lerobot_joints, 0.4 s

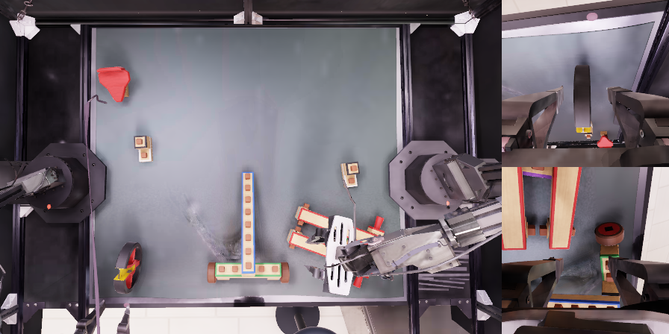R joints 27 -9 35 3 41 -142, -167 -140 128, -22 34 -92, -95 16 28, 46. L joints -69 19 5 12 92 24, -290 305 105, 50 -5 -86, 12 99 1, 48. Camera 0 -1 846, 4 -1 -100, -1 -100 1
{"right_j1.pos": 27.1, "right_j2.pos": -9.0, "right_j3.pos": 35.0, "right_j4.pos": 2.7, "right_j5.pos": 41.1, "right_j6.pos": -142.4, "right_grip.pos": 87, "left_j1.pos": -68.6, "left_j2.pos": 19.3, "left_j3.pos": 5.0, "left_j4.pos": 12.2, "left_j5.pos": 92.1, "left_j6.pos": 23.8, "left_grip.pos": 90}

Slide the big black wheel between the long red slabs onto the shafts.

{"right_j1.pos": 32.2, "right_j2.pos": -13.9, "right_j3.pos": 38.5, "right_j4.pos": -7.0, "right_j5.pos": 51.7, "right_j6.pos": -128.3, "right_grip.pos": 89, "left_j1.pos": -68.6, "left_j2.pos": 19.3, "left_j3.pos": 5.0, "left_j4.pos": 12.2, "left_j5.pos": 92.1, "left_j6.pos": 23.8, "left_grip.pos": 89}
